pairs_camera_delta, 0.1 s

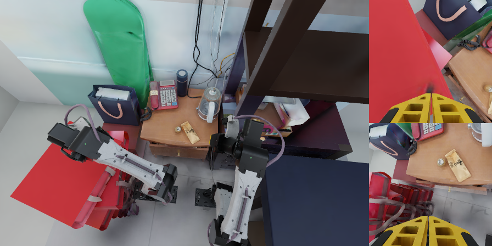R 112 61 725, -47 -17 87, 86 14 49, 0. L -314 63 705, -22 -6 97, 71 -69 12, 0. Camera 986, 2 -47 -88

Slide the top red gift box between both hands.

R: position x=-26 y=-1 z=+4 rotation rx=-4.2 ry=-4.5 rz=-1.0 | L: position x=-15 y=+14 z=-10 rotation rx=+3.5 ry=-1.4 rz=-5.4
